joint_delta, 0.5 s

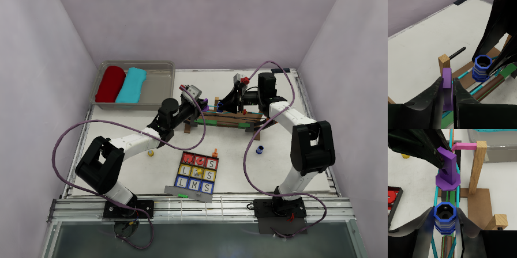R joints 10 100 67 4 -73 -26, 379 -80 201, 10 98 -15, 99 -10 -3, 24. L joints -36 90 51 37 9 1, 380 -4 222, 70 -71 -5, -71 -70 0, 10. Camera -172 23 944, 51 2 -86, 0 -100 -2

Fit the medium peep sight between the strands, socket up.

R500500500498499500476 L549519522500667508490
